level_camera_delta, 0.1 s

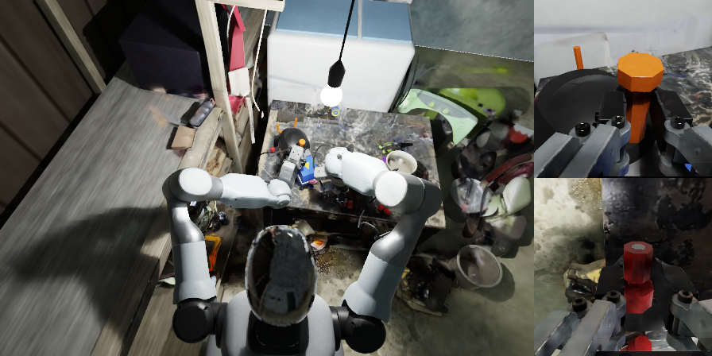R 309 1155 579, 23 97 -5, 13 1 99, 20. L 141 1011 788, 37 17 91, 92 10 -39, 16. Camera 1188, -1 85 52, 100 1 0

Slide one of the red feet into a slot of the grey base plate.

R492476467514509511487 L498490505497499499484
